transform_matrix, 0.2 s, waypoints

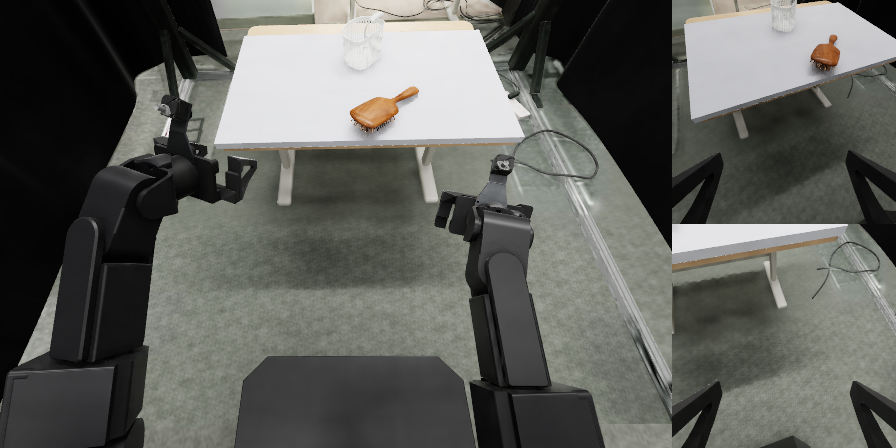R 519 -232 78, 67 -23 -71, -28 -96 5, 99. L 557 217 192, 78 -36 -51, -39 -92 5, 99. Base. Camera 217 25 572, 49 2 -87, 0 -100 -2
right matrix: 0.690 -0.283 0.666 0.519 -0.168 -0.958 -0.233 -0.232 0.704 0.049 -0.709 0.078; gripper: 0.099
left matrix: 0.490 -0.387 0.781 0.557 -0.156 -0.921 -0.358 0.217 0.858 0.053 -0.511 0.192; gripper: 0.099
base: 0.000 0.000 0.000

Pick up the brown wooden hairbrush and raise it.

right matrix: 0.700 -0.318 0.639 0.505 -0.192 -0.946 -0.261 -0.227 0.688 0.060 -0.724 0.087
left matrix: 0.489 -0.453 0.745 0.545 -0.148 -0.885 -0.441 0.207 0.860 0.105 -0.500 0.213
base: 0.000 0.000 0.001
